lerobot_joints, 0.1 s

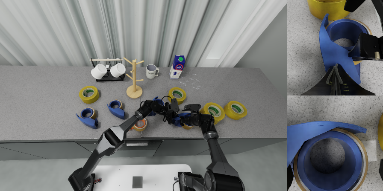R joints -8 81 -57 -3 49 -7, 315 -336 59, 39 -13 -91, -2 -99 13, 100. L joints -49 139 -132 -43 56 56, 343 -246 72, 2 -80 -60, -100 -3 1, 0. Camera 0 1 783, 57 -5 -82, -2 -100 4
{"right_j1.pos": -7.7, "right_j2.pos": 81.0, "right_j3.pos": -57.5, "right_j4.pos": -3.4, "right_j5.pos": 48.9, "right_j6.pos": -7.1, "right_grip.pos": 100, "left_j1.pos": -49.1, "left_j2.pos": 138.6, "left_j3.pos": -132.2, "left_j4.pos": -42.9, "left_j5.pos": 56.2, "left_j6.pos": 55.5, "left_grip.pos": 0}

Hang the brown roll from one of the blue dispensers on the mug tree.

{"right_j1.pos": -9.9, "right_j2.pos": 82.6, "right_j3.pos": -56.4, "right_j4.pos": 2.6, "right_j5.pos": 46.7, "right_j6.pos": -11.6, "right_grip.pos": 100, "left_j1.pos": -49.1, "left_j2.pos": 139.1, "left_j3.pos": -132.2, "left_j4.pos": -42.3, "left_j5.pos": 55.9, "left_j6.pos": 55.6, "left_grip.pos": 0}
